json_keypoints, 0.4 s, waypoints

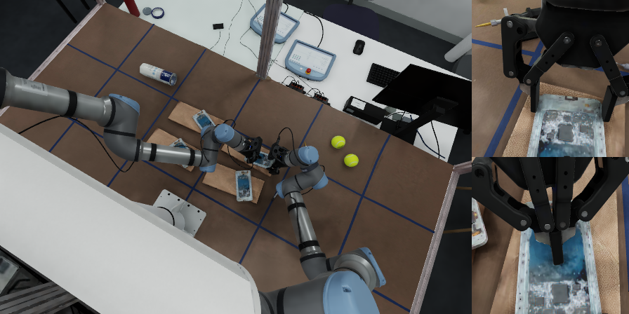R 522 -299 30, -5 42 -91, 99 13 0, 80. L 513 -233 44, 16 -57 -81, -96 -27 0, 0. Camera 143 -292 1247, 25 13 -96, 48 -88 0
{"right": {"points": [528.0, -348.9, 138.3, 472.3, -304.9, 29.4, 571.5, -292.2, 29.8]}, "left": {"points": [494.1, -164.9, 141.1, 503.2, -236.0, 44.4, 522.5, -230.7, 44.3]}}

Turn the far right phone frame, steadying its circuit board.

{"right": {"points": [504.7, -351.4, 138.3, 463.4, -297.7, 29.4, 553.4, -303.7, 29.7]}, "left": {"points": [494.1, -164.8, 141.1, 503.1, -236.0, 44.4, 522.7, -230.6, 44.3]}}
